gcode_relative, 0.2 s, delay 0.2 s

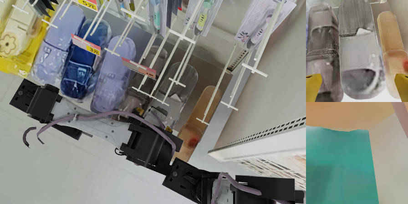R 267 -514 797, 83 -2 -56, -4 -100 -2, 94. L 131 -14 216, 66 -6 -75, -11 -99 -2, 94. Camera -11 -84 1477, 16 8 -98, 46 -89 0

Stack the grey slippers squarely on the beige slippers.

T2 G91 G1 X8.8 Y-0.4 Z-11.1 A0.2 B1.4 C0.7 S94.0
